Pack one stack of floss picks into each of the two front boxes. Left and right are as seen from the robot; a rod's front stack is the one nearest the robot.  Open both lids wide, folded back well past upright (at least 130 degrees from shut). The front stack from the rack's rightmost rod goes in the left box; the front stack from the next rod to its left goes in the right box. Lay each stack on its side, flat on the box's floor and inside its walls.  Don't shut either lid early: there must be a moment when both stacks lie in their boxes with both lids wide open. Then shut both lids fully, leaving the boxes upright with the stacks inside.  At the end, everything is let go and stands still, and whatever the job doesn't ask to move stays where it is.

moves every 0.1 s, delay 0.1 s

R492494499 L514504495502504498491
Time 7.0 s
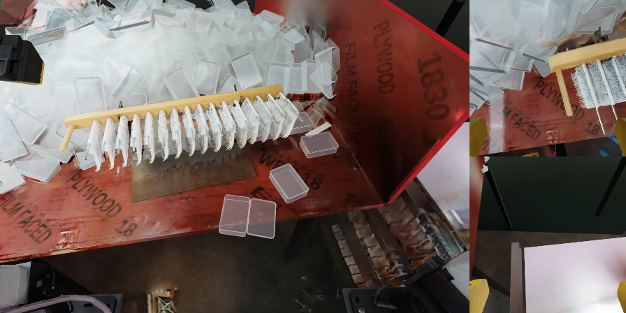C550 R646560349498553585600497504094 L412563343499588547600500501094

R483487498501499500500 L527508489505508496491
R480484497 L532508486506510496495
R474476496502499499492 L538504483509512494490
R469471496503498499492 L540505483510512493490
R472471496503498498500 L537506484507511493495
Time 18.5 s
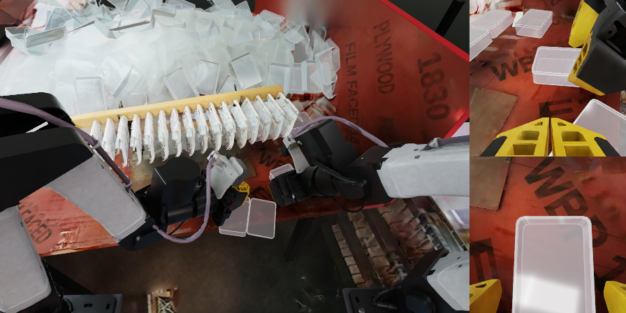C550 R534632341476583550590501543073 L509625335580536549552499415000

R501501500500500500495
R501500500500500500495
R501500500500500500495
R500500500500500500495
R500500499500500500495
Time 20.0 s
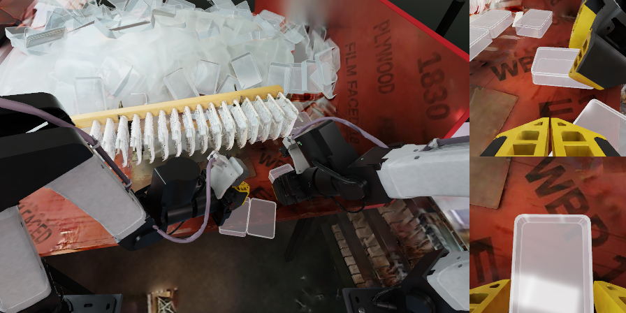C550 R534632341475583550590501543058 L509625335580536549552499415000

R500500500500500500514
R500500500500500500510
hold
hold
hold
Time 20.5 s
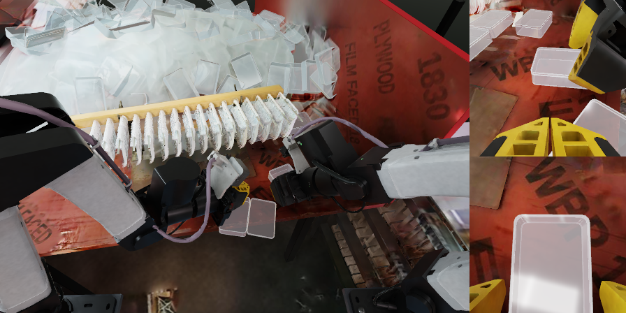C550 R534632341475583550590501543068 L509625335580536549552499415000

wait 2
R500499499
hold
R500498499
R500498500
R500498500
R500498500
R500497500
R500497500
R500497500
R499497500
R499497501
R499497500
R499497500
R499497500
R499497500
R499497500
R499497501
R498496501
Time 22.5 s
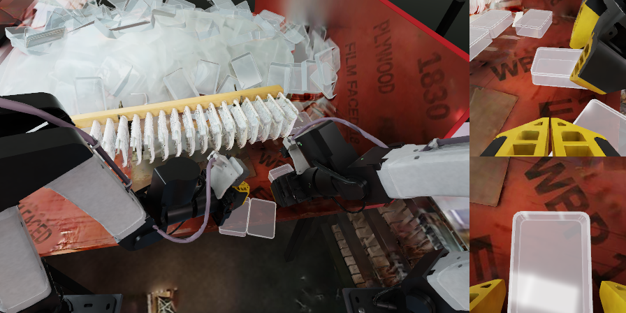C550 R534632340476583550590500543068 L509625335580536549552499415000

R498496501
R498496501
R498496502
R498496502
R497494502
R496492503
R496491504
R495490506503501502500
R495491506503501502500
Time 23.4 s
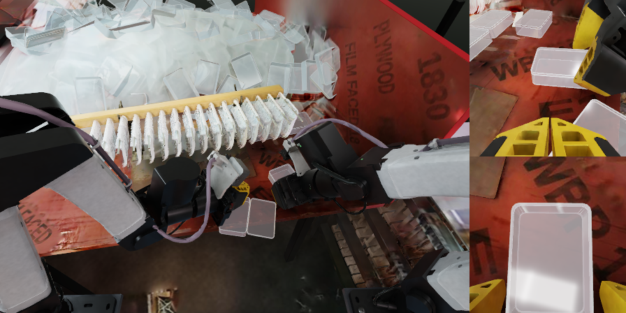C550 R535633339477585548590500544068 L509625335580536549552499415000

R496493505502501502500
R497493506502501502500
R497493506503501502500
R497493506502501502500
R497493506502501502500
R497493506503501502500
R497493506502501502500
R497493506502501502500
R497493506502501502500
R497493506502501502500
R497493506503501502500
R497493506503501502500
R497493506502501502500
R497494506502501502500
R496490509504502503500
R494487512505502504500
R494487512505502504500
R495488511504502504500
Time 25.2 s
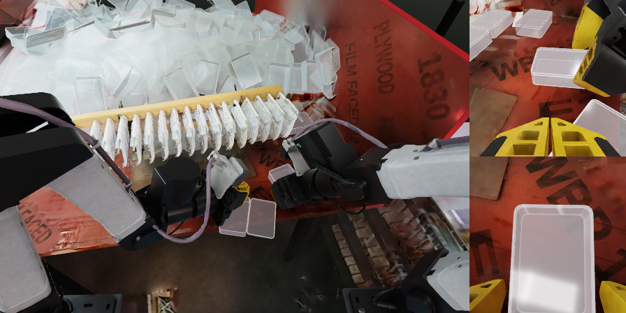C550 R534633339476584548590500544068 L509625335580536549552499415000

R497491508503502503500
R498493506502501502500
R498495504501501501500
R498495504
R498495504
R498495504
R498495504
R498495504
R499495504
R498495504
R498495504
R498495504
R498495504
R498495504
R498495504
R499495504
R500497503
R500498502
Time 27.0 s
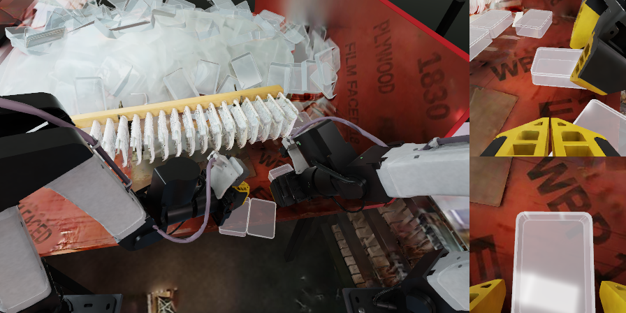C550 R534632340476584549590501543068 L509625335580536549552499415000

hold
R501499501
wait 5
R501499501501500500495
R501499501501500500495
R500500500500500500495
R500500500500500500495
R500501500500500500495
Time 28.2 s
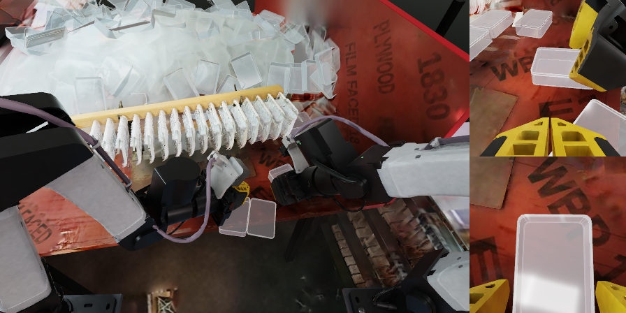C550 R533631340475583549590501543061 L509625335580536549552499415000

R501501500500500500495
R501501500500500500495
R500501500500500500495
hold
hold
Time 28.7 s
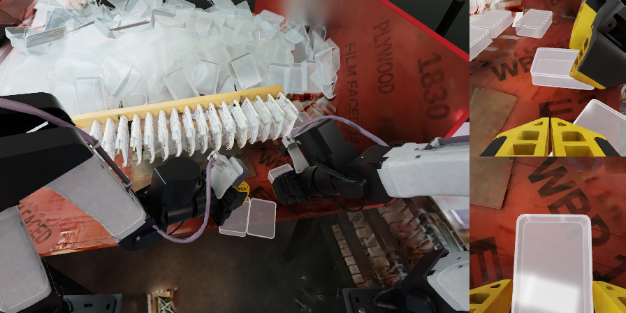C550 R533631340475583549590501543056 L509625335580536549552499415000

R500501500500500500508
hold
hold
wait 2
R503502495496503506500 L504500502500499500500
R506503490492506511500 L508500504501498500500
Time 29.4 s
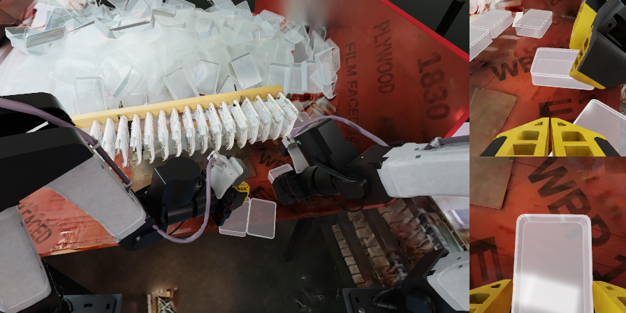C550 R534631340475583549590501543056 L509625335580536549552499415000

R506500489490508517500 L511500506501497499500
R505500487489508520500 L511501507501496499500
R503501487489508522500 L510501508501495499500
R501502486489508523500 L511500508501495498500
R501503485489508524500 L511499508501495498500
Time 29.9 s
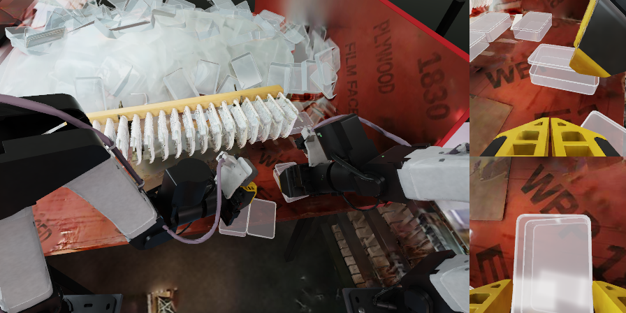C550 R536628341464580548592523531056 L514626336579535551554501416000

R501504485489507524500 L510500509500495498500
R501502485489507524500 L510500508500495498500
R500501486490507524500 L510500508500496498500
R500499486491507524500 L511500508500496498500
R500500486491507524500 L512500509500496497500
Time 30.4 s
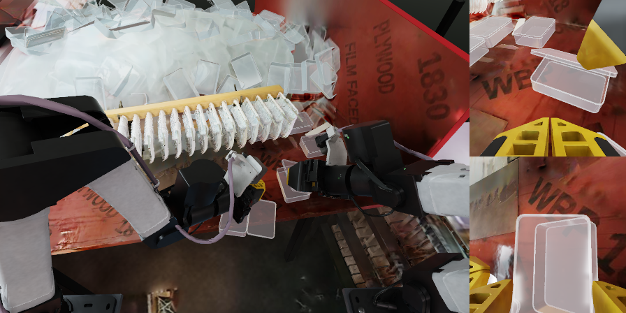C550 R537625340447569550584552517056 L518627338578533554557501418000

R499501488493504517500 L513500509500496497500
R498502490494501511500 L514501509500496497500
R498503491495499506500 L515501509499496496500
R499505492496499503500 L515502510499497495500
R499505492497498502500 L514503510498497495500
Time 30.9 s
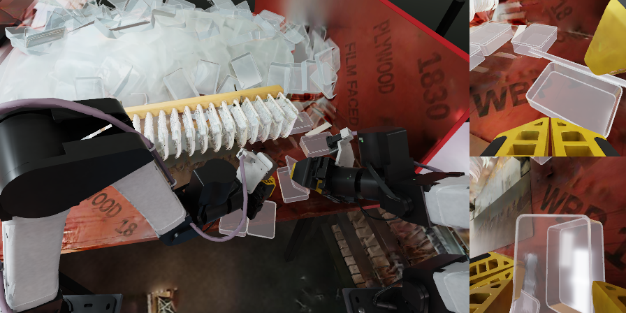C550 R537623339439561551575566510056 L524627341577530556559499419000

R500506493497498501500 L513503509498497496500
R500506493497498501500 L511502507498498496500
R500506493 L507500505499498497500
R500506493 L506501504499498497500
R501506493 L507501504499498497500
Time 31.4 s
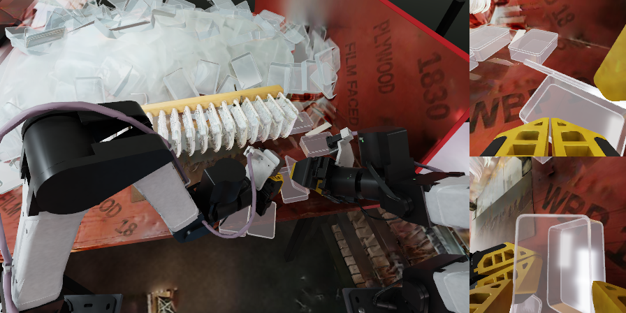C550 R537623339439561550574567510056 L529628344577527557560495420000

R501506493 L508502505498499497500
R501506493 L508502505498499497500
R500506493 L507502505499499497500
R500506493 L504502503
R501506493 L502502502
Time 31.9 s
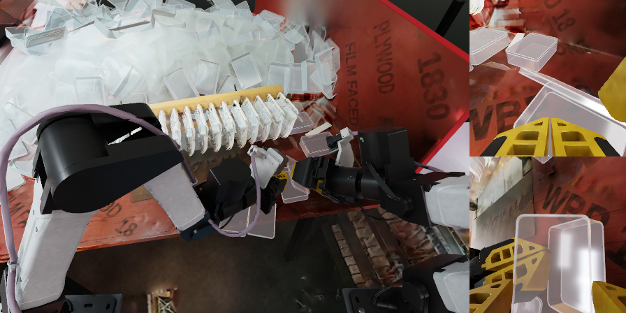C550 R537623339438561550574567510056 L531628346578525558561493421000

R501506494
R501506494
R501506494
R501506494
R501506494
R501506494
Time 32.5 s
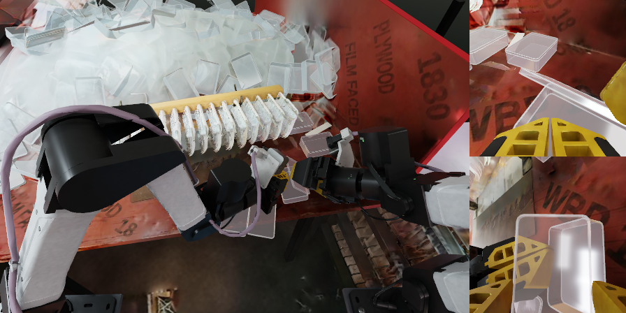C550 R537623339438561550573567509056 L532629346578524558561492421000

R500505495
R500503497
R500502498
R500502498
R500502499
R500502498
R500502498
R500502498
R500502499
R500502499
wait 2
R500501499500500500514
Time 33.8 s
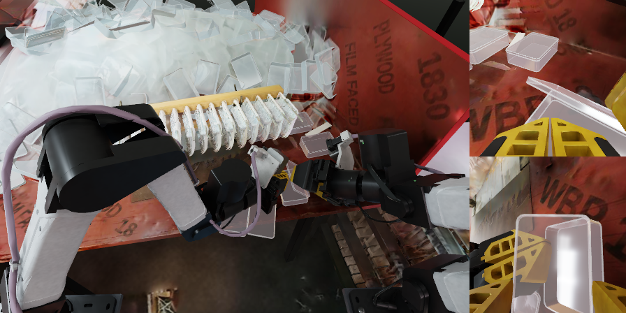C550 R537624338438561548573567509056 L532629346578524558561492421000

R500501499500500500512
R500501499500500500506
hold
hold
hold
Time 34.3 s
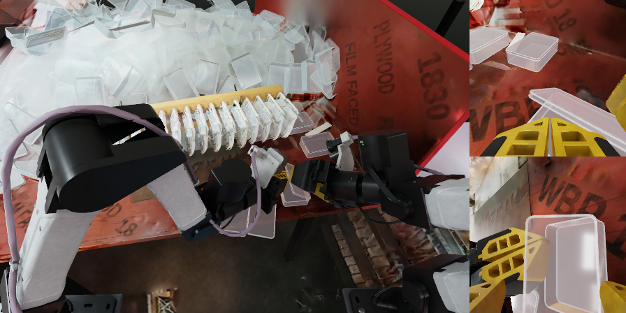C550 R537625337438562548573567508068 L532629346578524558561492421000

R503488499503500500500
R506478497504499500500
R511474490506498500500
R512475486507496501500
R511467487511495502500 L500496500
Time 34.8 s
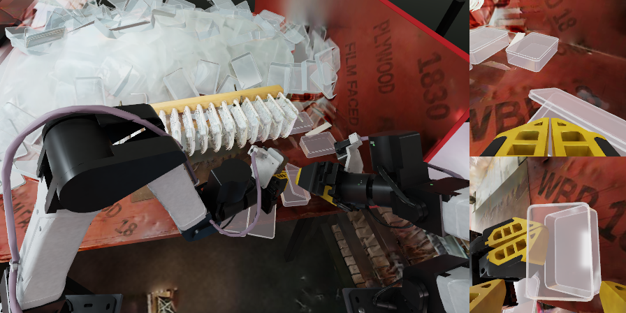C550 R541621333438562548574567508068 L532629346578524558561492421000

R510463487512494502500 L501493500
R509464488512494502500 L502491501
R508464489512494502500 L502489502
R505465493512494502500 L504485502
R503467495511494502500 L506481502
